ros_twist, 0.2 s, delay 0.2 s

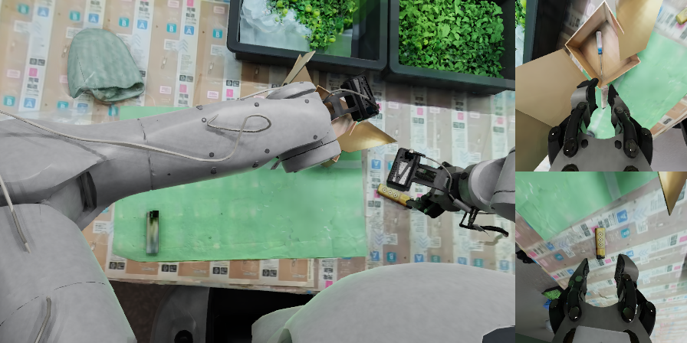R 255 -227 74, 9 18 -98, 90 -43 1, 49. L 360 -6 112, 24 -30 -92, -92 -37 -12, 16. Camera 151 203 861, 18 -15 -97, -3 -99 15

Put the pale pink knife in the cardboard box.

right_twist: {linear: {x: 0.000, y: 0.000, z: 0.000}, angular: {x: 0.00, y: 0.00, z: 0.00}}
right_gripper: {position: 0.050}
left_twist: {linear: {x: -0.035, y: 0.130, z: -0.032}, angular: {x: -0.23, y: -0.08, z: -0.11}}
left_gripper: {position: 0.040}
